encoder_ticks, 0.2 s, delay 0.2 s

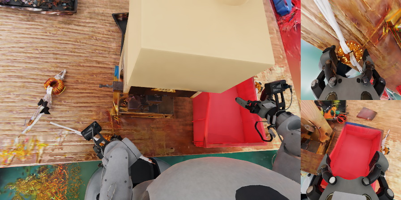R joints -109 -79 125 -134 -52 -28 63, 348 -352 251, 78 19 -60, 24 -97 0, 121. L joints 118 -98 -75 -116 91 48 -57, 196 189 24, 22 17 -96, 65 -76 1, 76. Camera 151 196 880, 26 -22 -94, -6 -97 22
808,1148,3472,525,1462,1726,2763,121,3395,927,1194,734,3087,2592,1394,76

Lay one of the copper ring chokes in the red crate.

808,1148,3472,525,1462,1726,2763,121,3396,927,1194,732,3088,2592,1394,99
